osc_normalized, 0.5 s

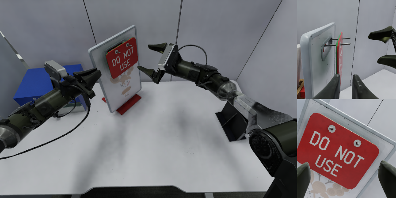R 469 8 342, 49 87 -2, 77 -42 48, 79. L 392 170 340, 78 -63 -2, -63 -78 6, 15. Camera -11 -10 699, 63 2 -78, 1 -100 -2

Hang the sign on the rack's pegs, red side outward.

[0.000, 0.000, 0.000, 0.000, 0.000, 0.000, -0.61, -0.024, 0.006, 0.001, 0.000, 0.000, 0.000, 0.71]
